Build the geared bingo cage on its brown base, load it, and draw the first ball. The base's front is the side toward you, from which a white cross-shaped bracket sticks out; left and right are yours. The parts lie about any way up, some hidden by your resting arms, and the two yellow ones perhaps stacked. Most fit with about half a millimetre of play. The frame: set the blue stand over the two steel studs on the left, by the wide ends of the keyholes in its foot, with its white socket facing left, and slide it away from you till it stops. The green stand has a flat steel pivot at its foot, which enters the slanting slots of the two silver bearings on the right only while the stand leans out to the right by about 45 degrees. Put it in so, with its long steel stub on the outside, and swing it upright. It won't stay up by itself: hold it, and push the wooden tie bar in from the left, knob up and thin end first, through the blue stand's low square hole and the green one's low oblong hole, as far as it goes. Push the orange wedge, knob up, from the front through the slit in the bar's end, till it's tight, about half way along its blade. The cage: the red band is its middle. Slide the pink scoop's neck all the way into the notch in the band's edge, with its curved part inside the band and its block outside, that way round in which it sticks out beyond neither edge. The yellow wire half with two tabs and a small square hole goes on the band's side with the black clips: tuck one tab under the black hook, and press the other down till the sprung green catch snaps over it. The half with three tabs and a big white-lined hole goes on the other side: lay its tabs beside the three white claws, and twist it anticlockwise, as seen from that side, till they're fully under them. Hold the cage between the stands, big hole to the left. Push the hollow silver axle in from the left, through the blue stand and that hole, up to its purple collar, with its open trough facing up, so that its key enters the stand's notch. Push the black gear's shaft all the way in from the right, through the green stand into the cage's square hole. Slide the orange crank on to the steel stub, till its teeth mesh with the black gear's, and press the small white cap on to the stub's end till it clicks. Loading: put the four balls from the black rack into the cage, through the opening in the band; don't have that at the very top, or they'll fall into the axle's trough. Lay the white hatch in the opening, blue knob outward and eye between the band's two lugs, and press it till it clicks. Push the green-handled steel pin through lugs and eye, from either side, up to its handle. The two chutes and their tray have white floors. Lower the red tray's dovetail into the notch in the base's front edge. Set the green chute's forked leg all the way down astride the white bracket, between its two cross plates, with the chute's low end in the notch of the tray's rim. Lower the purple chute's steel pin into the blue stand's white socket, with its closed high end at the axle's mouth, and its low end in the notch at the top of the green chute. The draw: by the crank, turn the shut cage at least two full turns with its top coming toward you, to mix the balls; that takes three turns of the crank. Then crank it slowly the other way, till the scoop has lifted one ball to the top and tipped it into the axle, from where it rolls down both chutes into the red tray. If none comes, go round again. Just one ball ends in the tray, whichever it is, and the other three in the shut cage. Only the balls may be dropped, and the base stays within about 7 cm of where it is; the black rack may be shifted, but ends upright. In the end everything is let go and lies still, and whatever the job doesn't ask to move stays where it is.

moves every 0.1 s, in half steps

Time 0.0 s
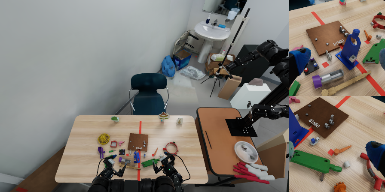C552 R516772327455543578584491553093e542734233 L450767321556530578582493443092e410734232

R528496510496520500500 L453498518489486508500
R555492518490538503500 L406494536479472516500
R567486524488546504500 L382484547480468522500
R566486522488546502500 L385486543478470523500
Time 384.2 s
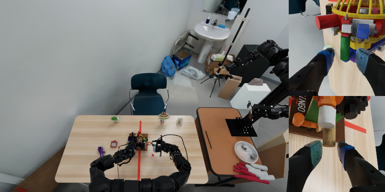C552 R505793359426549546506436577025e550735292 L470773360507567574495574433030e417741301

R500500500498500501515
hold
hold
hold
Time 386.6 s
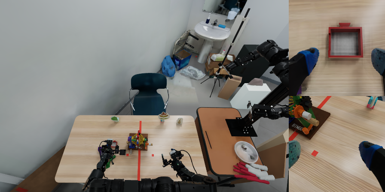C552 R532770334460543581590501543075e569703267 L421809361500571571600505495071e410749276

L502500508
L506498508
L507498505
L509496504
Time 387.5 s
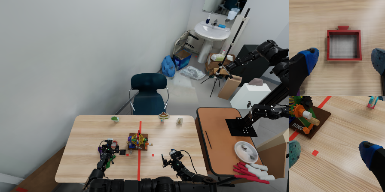C552 R531770334460543581590501544075e569703267 L422809362501570571600504495071e411750277

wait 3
L503510510
L505518518
L505520518
L502516508
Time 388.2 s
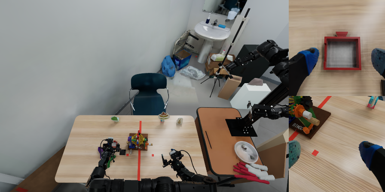C552 R531770334460543581590501544075e569703267 L423811365502570572600502495071e414750280

L499514507
L499514507
L500512509
L500512509500500500500
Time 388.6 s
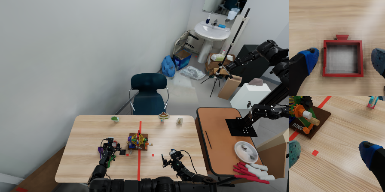C552 R531770334460543581590501544075e569703267 L423813367502569572600502496071e415750283

L500512509
L501512506
L499508503498502501460
L499504498498502501460
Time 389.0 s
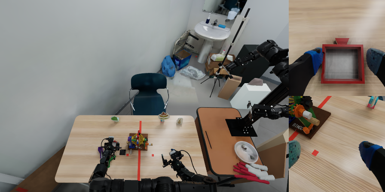C552 R531770334460543581590501544075e569703267 L423814369502569572600501496055e417750285

L499504498499500503460
L498504496499500503460
L501504497498502501460
L499502498498500501460
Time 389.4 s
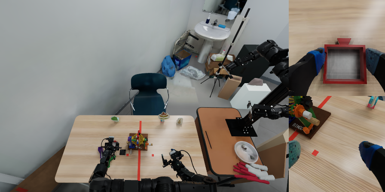C552 R531770334460543581590501544075e569703267 L423814369502569572600502495052e416750284

L496502497
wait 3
L499476498
L502450499
L533442476514512488490
L559444453525520480490
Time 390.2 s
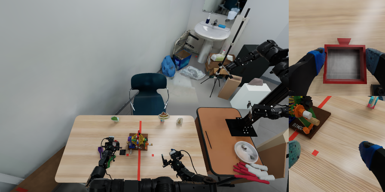C552 R531770334460543581590501544075e569703267 L427807365508566575600498491052e413750278

L580468424526526477490
L589476421527528474490
L593482433519518481490
L596488442512512489490
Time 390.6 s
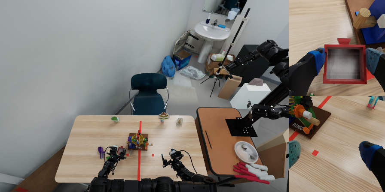C552 R531770334460543581590501544075e569703267 L444803350527553581596489475052e412751265

L611492466500498500490
L619500485489486508490
L625498502481480512490
L618500514478476518490
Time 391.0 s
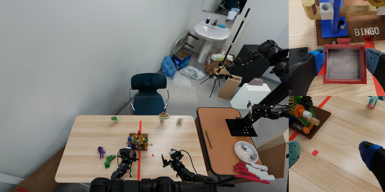C552 R531770334460543581590501544075e569703267 L466805347513563577599496487052e426755266

L595512518483480516490
L571530510488486511490e594502536
L529528503491492509490e556498516
L504516500495496503490
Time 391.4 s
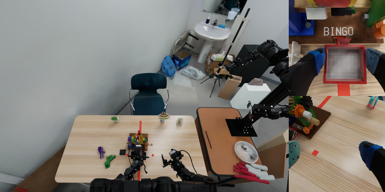C552 R531770334460543581590501544075e569703267 L480809347503570571600502494052e442757272

L499500507
L497496508
L498498505
L498496505
L497498506
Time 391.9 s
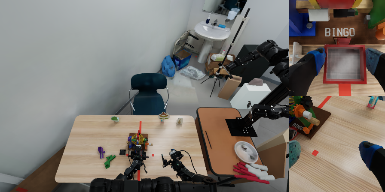C552 R531770334460543581590501544075e569703267 L479809348502570571600502495052e442757272

L498498505
hold
hold
hold
L499502503500498500490
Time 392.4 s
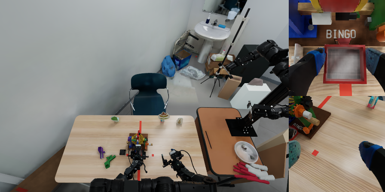C552 R531770334460543581590501544075e569703267 L479809349502569572600502495052e442757272

L498506505
L500506504
L501506502
L501504502
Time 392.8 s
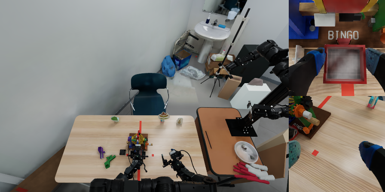C552 R531770334460543581590501544075e569703267 L478810349501569572600503496052e443756273

L503502501502498499490
hold
L504502498
hold
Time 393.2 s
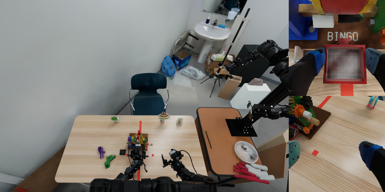C552 R531770334460543581590501544075e569703267 L478810350501568573600503496052e443756273

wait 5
L496500497
L494502497
L493504495
L496502497497500499490
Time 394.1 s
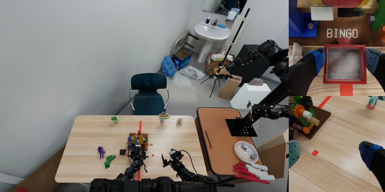C552 R531770334460543581590501544075e569703267 L479811349501569572600502497052e443756273

hold
hold
hold
hold
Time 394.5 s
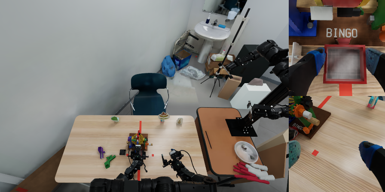C552 R531770334460543581590501544075e569703267 L479811349501570572600501497052e443756273

hold
hold
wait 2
L501500502503500501490
L500502504
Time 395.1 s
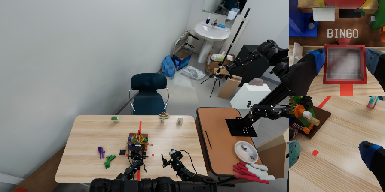C552 R531770334460543581590501544075e569703267 L478811349501569572600502497052e443756273

L502504504
L501506502
L502506504
L501508502
